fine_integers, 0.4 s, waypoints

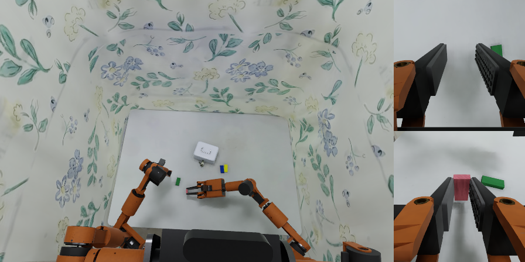R 326 108 53, -2 86 -52, 99 8 9, 17. L 413 243 83, 23 -10 -97, -30 -95 2, 33. Camera 38 51 1327, 45 3 -89, 6 -100 0
32600,10824,5252,-14951,-17138,-9418,1720,41346,24347,8290,30226,-4620,3699,3326

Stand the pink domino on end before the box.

32164,11415,3260,-15788,-15844,-9080,935,41319,24334,8269,30218,-4645,3693,3465
